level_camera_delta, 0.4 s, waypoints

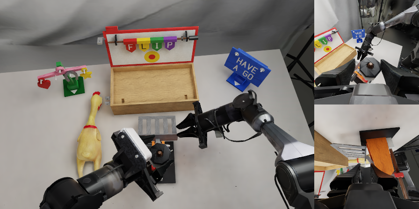R 80 767 267, -80 59 -13, 3 -17 -98, 24. L 3 553 142, 69 52 50, 59 1 -81, 65. Camera 899, 0 90 43, 100 0 0

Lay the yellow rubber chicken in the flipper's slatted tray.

R500500500500500500501 L457489485494495506535
